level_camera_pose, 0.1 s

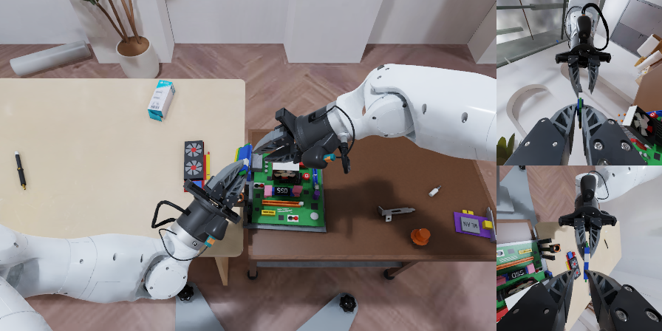R 36 557 368, -75 67 2, -65 -74 19, 21. L -15 584 342, 62 -33 71, 62 76 -20, 9. Camera 814, 0 86 51, 100 0 0
R509639342425567502435426519021 L496646336562467571562576480009

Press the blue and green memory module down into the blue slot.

R509639342425566502435426519021 L498645336563464569564575481000
